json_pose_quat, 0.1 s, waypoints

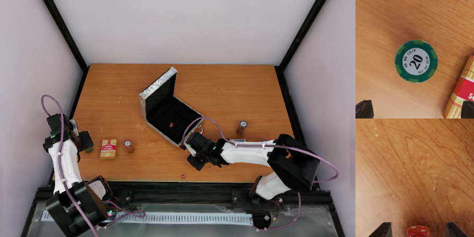R 174 -53 31, 26 33 -91, 79 -61 1, 33. L 194 419 117, 36 19 -91, 48 -88 1, 58. Camera -175 4 934, 52 1 -85, 1 -100 -1
{"right": {"position": [0.174, -0.053, 0.031], "rotation": [0.092, -0.876, -0.433, -0.193], "gripper": 0.033}, "left": {"position": [0.194, 0.419, 0.117], "rotation": [0.049, -0.947, -0.244, -0.205], "gripper": 0.058}}

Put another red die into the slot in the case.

{"right": {"position": [0.170, -0.057, 0.021], "rotation": [0.090, -0.879, -0.432, -0.182], "gripper": 0.034}, "left": {"position": [0.193, 0.419, 0.117], "rotation": [0.050, -0.947, -0.246, -0.201], "gripper": 0.059}}
